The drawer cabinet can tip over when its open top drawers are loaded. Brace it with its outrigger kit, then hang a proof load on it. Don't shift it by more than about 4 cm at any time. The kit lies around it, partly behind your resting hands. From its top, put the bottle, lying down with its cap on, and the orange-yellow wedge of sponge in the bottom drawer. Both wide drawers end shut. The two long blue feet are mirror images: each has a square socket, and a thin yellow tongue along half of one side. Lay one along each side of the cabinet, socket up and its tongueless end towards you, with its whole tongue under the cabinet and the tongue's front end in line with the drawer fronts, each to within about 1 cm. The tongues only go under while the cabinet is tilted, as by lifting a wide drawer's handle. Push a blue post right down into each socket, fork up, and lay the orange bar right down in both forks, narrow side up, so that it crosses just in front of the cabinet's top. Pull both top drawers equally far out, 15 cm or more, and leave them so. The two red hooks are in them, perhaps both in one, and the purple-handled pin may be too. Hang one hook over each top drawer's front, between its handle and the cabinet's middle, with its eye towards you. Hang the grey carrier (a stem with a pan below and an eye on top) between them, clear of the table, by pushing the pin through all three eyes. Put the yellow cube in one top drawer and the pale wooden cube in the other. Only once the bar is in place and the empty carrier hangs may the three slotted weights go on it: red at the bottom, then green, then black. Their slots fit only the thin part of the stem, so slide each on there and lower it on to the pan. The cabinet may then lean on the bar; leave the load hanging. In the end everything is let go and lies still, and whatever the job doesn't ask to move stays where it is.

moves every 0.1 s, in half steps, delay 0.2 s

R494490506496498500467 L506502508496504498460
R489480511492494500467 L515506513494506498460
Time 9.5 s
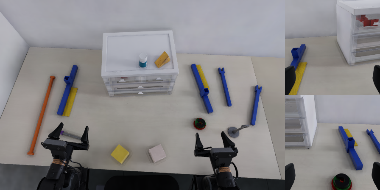C566 R570690292495528596600500505099 L431684300513522597599504486098

R477462523486490503480 L524510525490510497463
R468450534484486503500 L532512534488512497483
R459444547482486503500 L538516538488514497494
R453444555482486503500 L540518538488514495500
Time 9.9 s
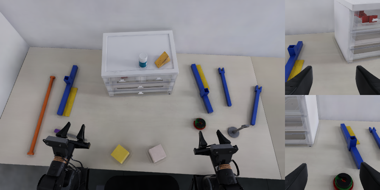C566 R568687294491535593600501509066 L433687303516528595598504482049

R463458544488490503500 L532512528492510494500
R461460544490494503500 L530508528494508494500
R457462551490494501500 L534506530492508494500
R459462551490496499500 L534502532494508494500
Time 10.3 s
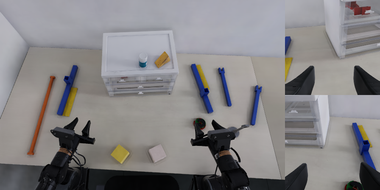C566 R561679302484544588599505516066 L438690307523534591597502475049

R455466555492498496500 L536496536494506492500
R451470557492500496500 L538496540496506494500
R450472559492502496500 L539498542494506494500
R448472561496502496500 L541500544496504496500
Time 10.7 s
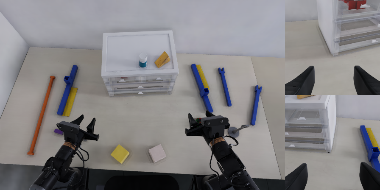C566 R554674310481549585598506518066 L443693312527540587596497471049

R446476561498504496500 L545504545494502496500
R444478562498504496500 L545506547494500496500
R442480562500506496500 L549510549494498498500
R440482562502508494500 L553514549496496498500
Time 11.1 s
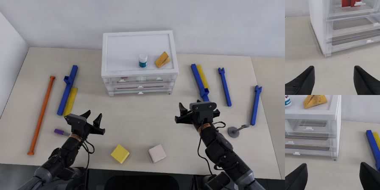C566 R544670320483551584598505517066 L450695318530545584595495469049

R440482560506508496500 L553516549496494498500
R440484560508510496500 L557520549498492500500
R438486562510510495500 L563520548498492500500
R440488560512510497500 L563522548498492502500
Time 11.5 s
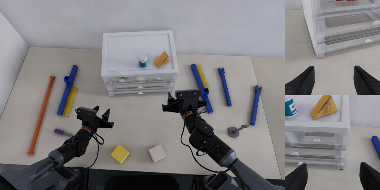C566 R534668330487551585599503514066 L458700325528550582596493471049

R439488558516510497500 L567526546500488502500
R437490558518512497500 L571530544500486504500
R435488558518512497500 L573532544500486504500
R437490558520512499500 L573532542502484504500
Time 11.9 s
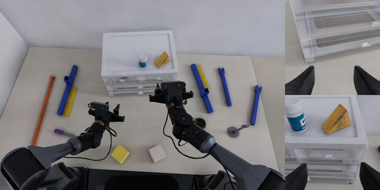C566 R523667340491546588600501510066 L469705332523552582597494476049

R439490556522512499500 L572534538502484504500
R441492554524510501500 L574536534504484504500
R460490536518508499500 L551526523502488504500
R468490530518506499500 L549526521504488504500
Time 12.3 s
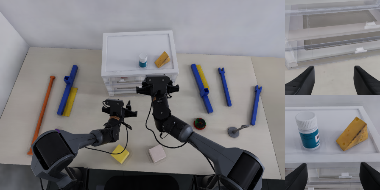C566 R512668349496538593600500504066 L481711338515552584599496484049

R472490526516506499500 L549524521504488504500
R472492526516506501500 L553526521504488504500
R473492522514506499500 L547522517504490504500
R483492515512504499500 L531516510502494504500
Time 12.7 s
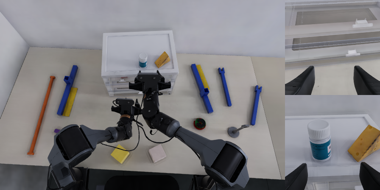C566 R506668353498531595600500502066 L489715342509552585600498491049

R489490511510504499500 L524512507502494504500
R493490508508502500500 L522512507502494502500
R493490508508502500500 L524512507504494502500
R494490506508502498500 L522510505
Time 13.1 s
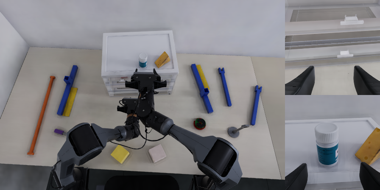C566 R504668355499528596600501501066 L493718343505552586600499494049

R494490506508502498500 L520510503
R494490504506502498500 L518508503502496502500
R496490504506502500500 L518508503
R498490502 L518508503
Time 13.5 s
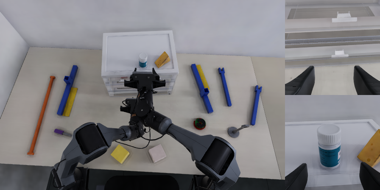C566 R503668356499526596600500501066 L496720344504551586600499496049

R500492502 L514506501
R500492502 L510504499
R500492502 L508502500
R500492502 L506500500
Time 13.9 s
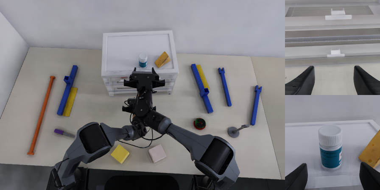C566 R503668356499526597600501500066 L498721345503551586600500497049

R500492500 L504500500
R500492500
R498496500
R498496500
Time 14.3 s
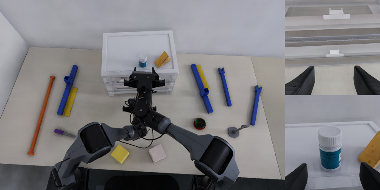C566 R503668356500525597600500500066 L498721345503551586600500497049

hold
hold
hold
hold
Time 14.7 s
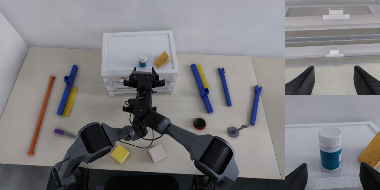C566 R503668356500525597600500500066 L498721345502550586600500497049

hold
hold
hold
hold
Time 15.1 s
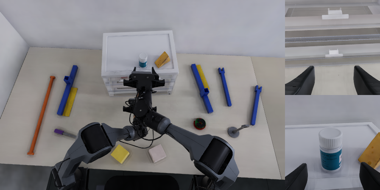C566 R502667356500524597600500500066 L498721345502550586600500497049

R497504520 L501508518
R496510538500500498500 L502518538502498500500
R495514550 L501524552
R499516556 L500526560
R501514552 L501520546
R501512548 L504516532
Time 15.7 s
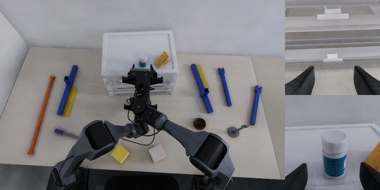C566 R501669363501524597600501499066 L499724351500549587600501499049

R502508536 L503510518
R502506528 L504506508
R503504518 L502504504
R503502510 L502504504
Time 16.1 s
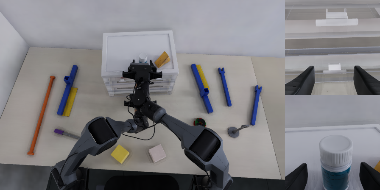C566 R501671369501524597600501499066 L499726355500549587600501499049

R502502506498498496460 L502504504498504500460
R502502506498498496460 L502504504498504500460
R502502506498498498460 L502504504498502500465
R504504504498498500465 L502502502498502500471
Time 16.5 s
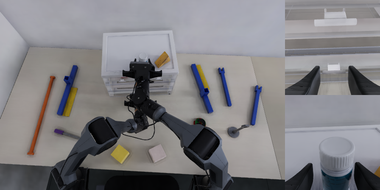C566 R501670369501524597600500499036 L499726355500549587600501499029

R504504504498498500465 L502502504498502500471
R504504504498498500465 L500504504498502500471
R504504504 L500504504
R504504504 L500502504
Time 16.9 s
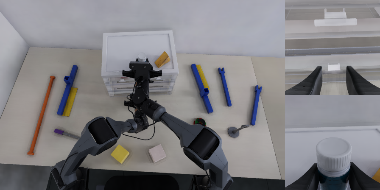C566 R501670370500524597600499500036 L499726355500549587600501499029

R504504504 L500502504
R504504504 L500502504
R506482498498500502490 L503504478
R506462492496502504490 L503506452
R508458473491508513490 L503506424
R511458455487512523490 L506506405
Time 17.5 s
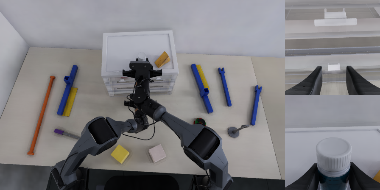C566 R501670370500525597600499500036 L499726353500549587600501499029

R511466455489514523490 L505506418
R513476449487516525490 L505508416496502500490
R517484445484516527490 L505508412
R517486451485514525490 L505508420
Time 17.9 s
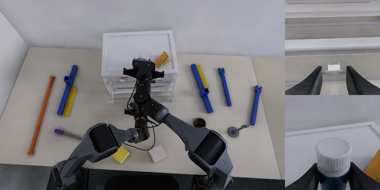C566 R503665364503531595599510493036 L499726341500548588600501499029

R517494449483516523490 L505508416
R517504447479516523490 L504508410
R515506451481514521490 L505508418496504498490
R515518453477516523490 L503508422494504498490
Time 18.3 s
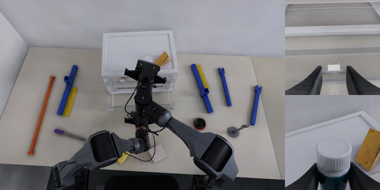C566 R505664357507539592596522483036 L500726329500548588600501500029

R517530453476518526490 L503508426494504500490
R517546457470522530490 L502508438494504500490
R518554461468524532490 L501508454496504500490
R518558465468524532490 L502508472
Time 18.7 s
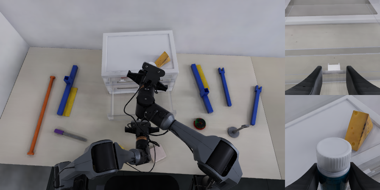C566 R508668351509551585590531471036 L500726319500548588600501500029

R518558469468524532490 L501508482
R522558473468526530490 L501508486496504500517
R520556475468526530490 L501508488496504500517
R520558475468526530490 L501508488496504500515
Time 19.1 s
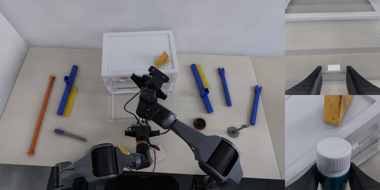C566 R510677347509566574580540454036 L501726317500548588600501500030

R519562477466524528490 L498506492
R517566477466524528490 L496490472496504500500
R515566477466524528490 L495476450494504498500
R511566479468522526490 L493448452492516494520
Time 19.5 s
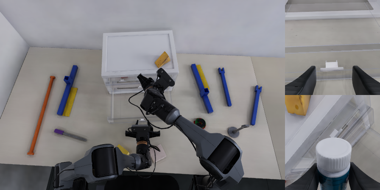C566 R514686344508579561565542437036 L501726315501549587600501498045

R505562482470520526490 L490428469490524493520
R501548486475516522490 L491436485492526494510
R501544486477514519490 L493438508494530494500
R501544486477512519490 L488438529494532492500
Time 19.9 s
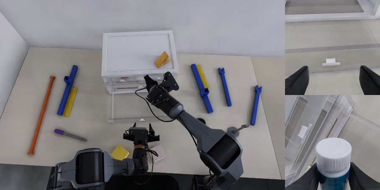C566 R516695341504588547551538423036 L501715309511552585599496489064

R501544486477512519490 L484438541494532492500
R501544488479512519490 L485438545496534492500
R499542488479514519490 L485440547498536492500
R499540490481514519490 L485444545498534494500
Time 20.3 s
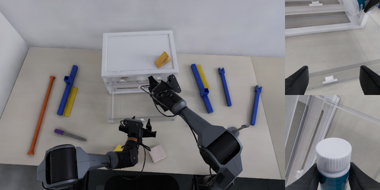C566 R517700340499593536540534415036 L499705315527553580596490474064

R498536492483512517490 L487442543498534496500
R498530494485508515490 L486438539498532496500
R498524496489506511490 L488444533498530498500
R496518496493504508490 L492436537498526498500
